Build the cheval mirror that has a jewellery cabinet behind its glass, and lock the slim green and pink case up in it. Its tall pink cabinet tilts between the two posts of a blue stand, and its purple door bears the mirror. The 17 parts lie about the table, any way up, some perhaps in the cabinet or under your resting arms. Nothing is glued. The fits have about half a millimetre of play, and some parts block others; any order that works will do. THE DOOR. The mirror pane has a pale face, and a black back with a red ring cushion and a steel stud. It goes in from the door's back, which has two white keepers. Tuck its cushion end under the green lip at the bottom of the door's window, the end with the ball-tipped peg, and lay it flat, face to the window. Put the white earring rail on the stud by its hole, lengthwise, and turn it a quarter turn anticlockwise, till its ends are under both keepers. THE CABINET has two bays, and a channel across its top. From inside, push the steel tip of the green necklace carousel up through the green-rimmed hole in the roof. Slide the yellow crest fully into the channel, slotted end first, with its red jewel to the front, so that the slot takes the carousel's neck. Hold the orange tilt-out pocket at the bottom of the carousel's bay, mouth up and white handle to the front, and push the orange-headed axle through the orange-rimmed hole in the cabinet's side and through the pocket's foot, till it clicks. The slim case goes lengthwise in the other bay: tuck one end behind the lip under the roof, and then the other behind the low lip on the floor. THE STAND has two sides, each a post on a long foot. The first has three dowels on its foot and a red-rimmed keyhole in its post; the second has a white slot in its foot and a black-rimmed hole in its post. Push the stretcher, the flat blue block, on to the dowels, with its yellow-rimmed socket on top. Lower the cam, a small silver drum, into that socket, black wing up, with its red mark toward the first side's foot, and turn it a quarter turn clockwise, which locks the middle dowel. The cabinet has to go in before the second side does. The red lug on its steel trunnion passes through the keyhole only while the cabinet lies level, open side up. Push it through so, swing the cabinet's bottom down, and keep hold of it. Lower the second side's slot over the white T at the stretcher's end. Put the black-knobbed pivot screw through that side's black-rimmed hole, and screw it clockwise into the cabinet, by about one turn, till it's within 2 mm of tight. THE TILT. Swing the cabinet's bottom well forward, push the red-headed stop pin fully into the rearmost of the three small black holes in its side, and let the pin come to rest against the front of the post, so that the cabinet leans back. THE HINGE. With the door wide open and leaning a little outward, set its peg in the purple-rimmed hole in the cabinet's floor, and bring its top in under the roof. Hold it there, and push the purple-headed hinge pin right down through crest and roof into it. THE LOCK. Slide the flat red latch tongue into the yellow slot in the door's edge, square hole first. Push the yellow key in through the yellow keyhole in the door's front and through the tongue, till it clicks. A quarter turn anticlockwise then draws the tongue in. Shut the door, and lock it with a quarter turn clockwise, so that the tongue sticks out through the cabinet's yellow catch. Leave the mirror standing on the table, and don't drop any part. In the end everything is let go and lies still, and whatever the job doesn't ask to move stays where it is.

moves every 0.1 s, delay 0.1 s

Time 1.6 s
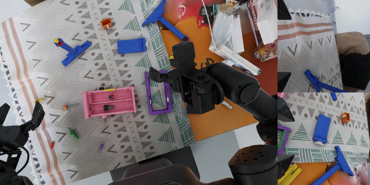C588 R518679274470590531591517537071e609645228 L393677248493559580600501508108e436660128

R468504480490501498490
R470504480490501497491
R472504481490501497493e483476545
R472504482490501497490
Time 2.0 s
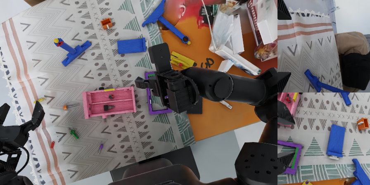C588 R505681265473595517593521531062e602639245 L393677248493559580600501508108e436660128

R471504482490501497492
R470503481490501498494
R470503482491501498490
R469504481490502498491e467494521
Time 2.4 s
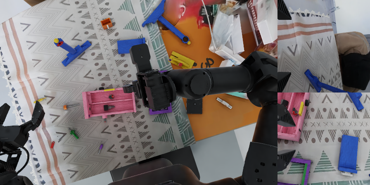C588 R494683257477597503594522525052e591636257 L393677248493559580600501508108e436660128

R470504480490502498493
R470504481490502498489
R470504479489502498491e466500511
R472503482490501498494e469495511
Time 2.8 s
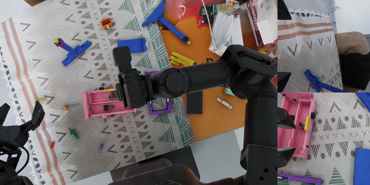C588 R481684248479597488596523518040e578636262 L393677248493559580600501508108e436660128

R482502490494500499500
R485502492495501499492
R486503490495502499492e484492508
R486502490495501499494e485487510
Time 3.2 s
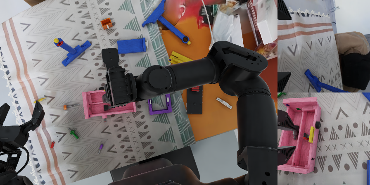C588 R474685243480596479596523515033e570634264 L393677248493559580600501508108e436660128

R490501495497500498500
R491501496497501499500
R493502495e492488507
R494502495498500499500e493485509
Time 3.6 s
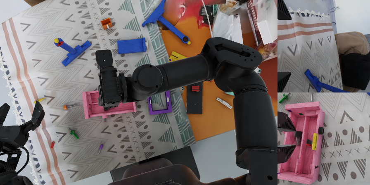C588 R470686241481595474596523512031e566631267 L393677248493559580600501508108e436660128

R496501498499500499500
R494501497498501500500
R494501496e493493504
R495501497498500499500e494491505
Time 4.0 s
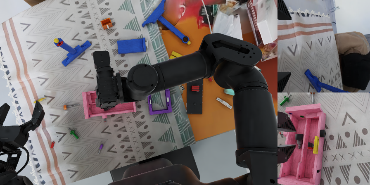C588 R468686240481594472597523511031e564628269 L393677248493559580600501508108e436660128

hold
hold
hold
hold
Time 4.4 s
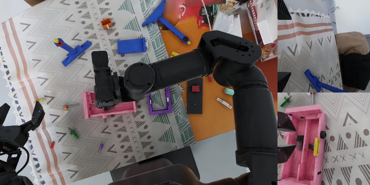C588 R468686240482594472597522512031e562627269 L393677248493559580600501508108e436660128

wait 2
R498513495500500501500
R495526491500501501500
R498528489
R498523492
R497517495
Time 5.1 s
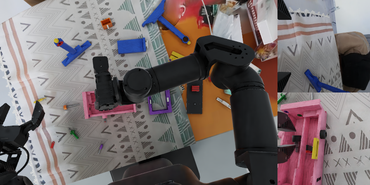C588 R466695237481594472597523511031e561630268 L393677248493559580600501508108e436660128

R498515495
R499509497
R500504499
R500500500500500501469
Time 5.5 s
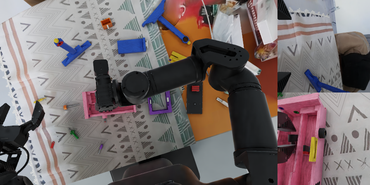C588 R465699236481594472597523511031e560632267 L393677248493559580600501508108e436660128

R500500500500500501469
R501500500500500500478
R501500501500500500483
R501500501500500500483
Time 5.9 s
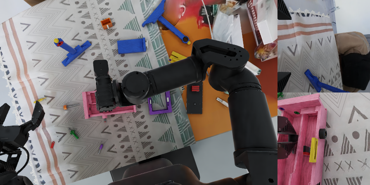C588 R465699235481594471597523511018e560632267 L393677248493559580600501508108e436660128

R501501501500501500483
R501492501
R501484501
R499478502
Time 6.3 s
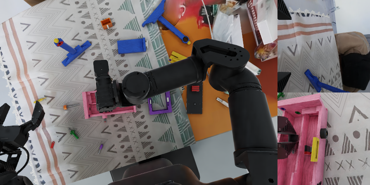C588 R465696235481594471597523511018e560631267 L393677248493559580600501508108e436660128

R499478503
R500478503
R500478502e499487507
R500487502e500490505
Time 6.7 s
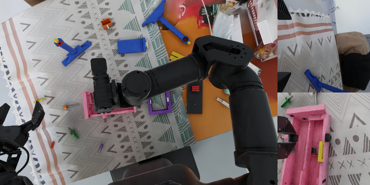C588 R465688235481594471597523510018e560629268 L393677248493559580600501508108e436660128

R500495503
hold
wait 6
R507497508500491500490
R515493516500483500490
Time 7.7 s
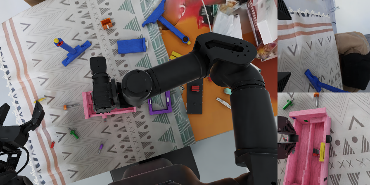C588 R466686235482594470596523517018e561625270 L393677248493559580600501508108e436660128

R516492526501482500490
R516492525501482500490
R516494524500482500490
R516495523500482501490
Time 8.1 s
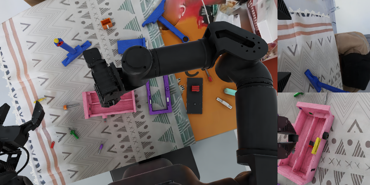C588 R474683244492594466587524543018e562620273 L393677248493559580600501508108e436660128

R516496523501482501490
R516497522501481500490e490478507
R515498521500481500490e485475507
R516498523501481499490
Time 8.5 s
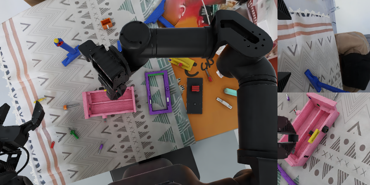C588 R481682252500594465571525566018e559613275 L393677248493559580600501508108e436660128

R516499522501481499490
R516500520500481500490
R516499522500481500490
R517500522501481500490
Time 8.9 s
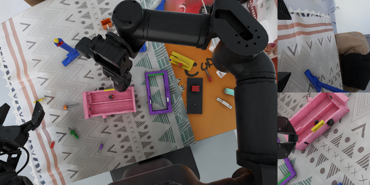C588 R489681261510594466550524583018e552607276 L393677248493559580600501508108e436660128

R515500520501481500490
R517500522502482499490e475442500
R508501513500489500490e479436499
R515498522501484500490e482433498
